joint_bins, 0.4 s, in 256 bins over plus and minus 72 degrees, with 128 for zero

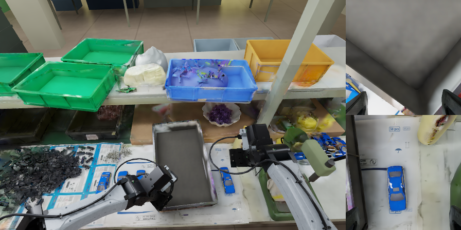R joints 4 73 74 -62 2 4, 306 -295 233, 49 0 -87, 0 -100 0, 85. L joints -55 86 63 -43 -9 -6, 220 40 136, 37 -24 -90, -72 -69 -11, 71. Camera -80 -21 890, 70 0 -71, -3 -100 -3

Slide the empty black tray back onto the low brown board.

128 128 128 128 128 128 221 118 143 138 134 136 154 186
